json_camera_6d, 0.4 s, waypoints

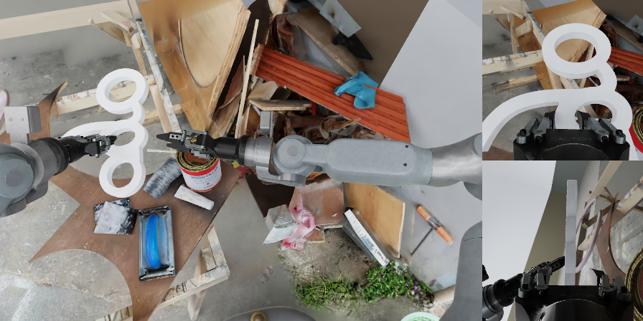R -171 -44 691, -98 -12 17, 13 26 96, 60. L -315 -53 713, 13 -25 96, 99 0 -14, 35. Camera 798, 0 -49 -87
{"right": {"position": [-0.171, -0.044, 0.691], "rotation": [0.163, -0.957, 0.240, 0.134, 0.263, 0.955], "gripper": 0.060}, "left": {"position": [-0.315, -0.053, 0.713], "rotation": [-0.029, -0.968, -0.248, 0.991, 0.005, -0.136], "gripper": 0.035}}

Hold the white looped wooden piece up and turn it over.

{"right": {"position": [-0.176, -0.045, 0.692], "rotation": [0.162, -0.955, 0.247, 0.129, 0.268, 0.955], "gripper": 0.060}, "left": {"position": [-0.311, -0.056, 0.709], "rotation": [-0.018, -0.965, -0.262, 0.989, 0.020, -0.143], "gripper": 0.000}}
